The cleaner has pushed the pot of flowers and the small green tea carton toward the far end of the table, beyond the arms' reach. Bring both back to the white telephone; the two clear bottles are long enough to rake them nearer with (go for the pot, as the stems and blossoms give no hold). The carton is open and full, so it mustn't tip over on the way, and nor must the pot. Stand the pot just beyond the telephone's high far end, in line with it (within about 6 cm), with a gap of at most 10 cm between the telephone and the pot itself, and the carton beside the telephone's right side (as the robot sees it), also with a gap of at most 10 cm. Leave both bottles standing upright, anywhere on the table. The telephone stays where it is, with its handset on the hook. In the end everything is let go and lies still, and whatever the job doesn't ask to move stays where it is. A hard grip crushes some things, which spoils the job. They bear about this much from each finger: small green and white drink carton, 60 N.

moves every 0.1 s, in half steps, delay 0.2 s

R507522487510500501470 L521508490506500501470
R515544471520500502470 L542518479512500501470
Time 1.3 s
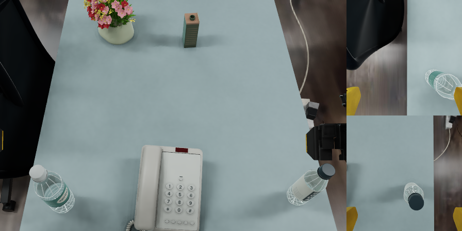C559 R590640319499589546600500504094 L414641315500588547600498504094

R522564450532500503486 L574526460522498504486
R519568437542496504500 L593526446530494505500
R511562443540494503500 L594530436532490503500
R500554456534490503500 L580536439532484499500
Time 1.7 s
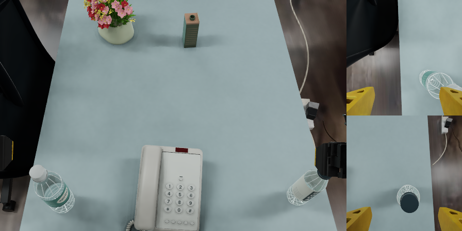C559 R596652313502582558600499498065 L427647310503584554600499497064

R490528481522486504500 L552532456528478498500
R486508495512486503500 L531526469524474498500
R487490507510488501500 L503506488518474500500
R491492507506494501500 L486498501512476499500
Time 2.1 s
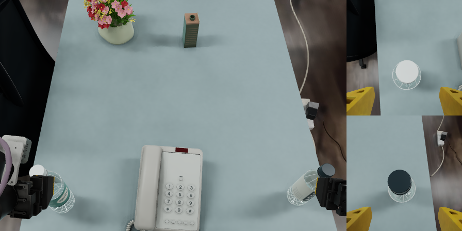C559 R597659306501574567600499499065 L441653301506576565600499492064

R494494505506496501500 L481490508510480499500
R496494504506496501500 L488490505508488501500
R496496502 L492492503508492501500
R496496502 L494492503506494501500
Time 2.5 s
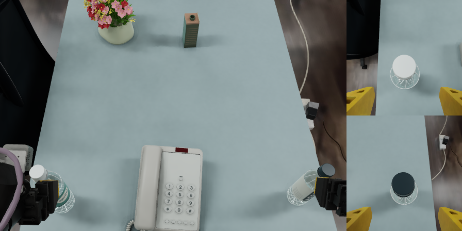C559 R596659307499573569600499501065 L442654300500573568600499500064

L494494501504496500500
L496496502
hold
hold
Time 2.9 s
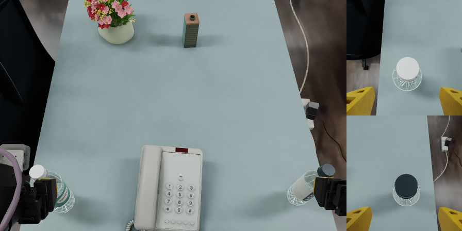C559 R596659307498572569600500503065 L441654300498572569600499503064

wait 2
R500518518 L501520516
R501536536 L501542532
R499546538 L499560536
R499550534492506503500 L503566534492506503500
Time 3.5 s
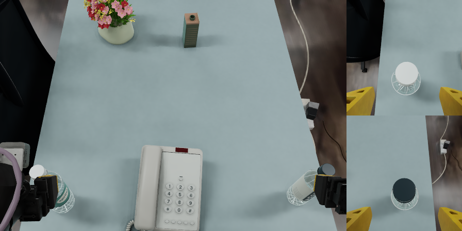C559 R596659309498570572600498504065 L441654302498570572600498505064

R502540524492508503500 L506552527492508503500
R502530518494508503500 L507544517492508503500
R501520508494506501500 L505526506494508501500
R500510504 L506518501494508499500
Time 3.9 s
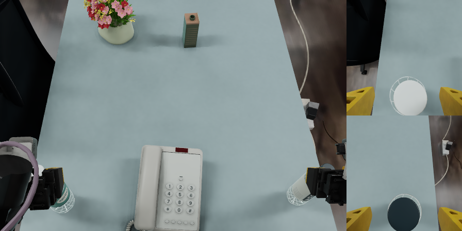C559 R596666316497571570600500504065 L440662309496569572600499506064

R500508500 L506512501494506499500
R500506500 L506510499494506499500
R500506500498504502487 L506510499494506499487
R500506500498504502487 L506510501496506500487
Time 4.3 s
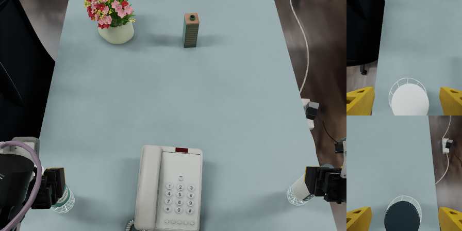C559 R596667316498571570600500503065 L440663309497570572600499505064

R500506500498502500460 L504508500496504500460
R500504500498502500460 L504506500496502500460
R500502500498500500466 L502504500498502500466
R500502500498500500470 L500504500498500500469
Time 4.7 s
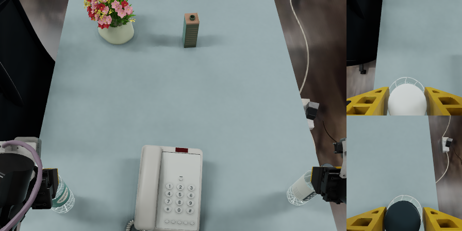C559 R596667316498572569600500502031 L441664309498571571600499503031

R496480518503504506470 L497482516504494494469
R491456535507510513470 L493460534511488489469
R479432577520520528490 L484442573524478476490
R474414614531530541490 L477422602539468465490
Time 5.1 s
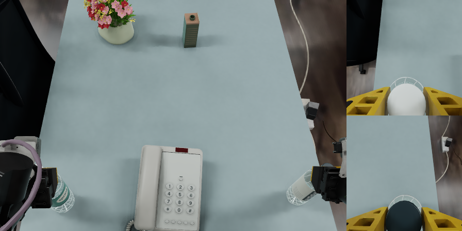C559 R595667318498572569600502501031 L440664311498571571600498505031

R468422638536540553490 L469424626546460456490
R467440646533544561490 L466440636546458452490
R467472648529546565490 L462464643544456450490
R469492648527548564490 L460488643542456449490
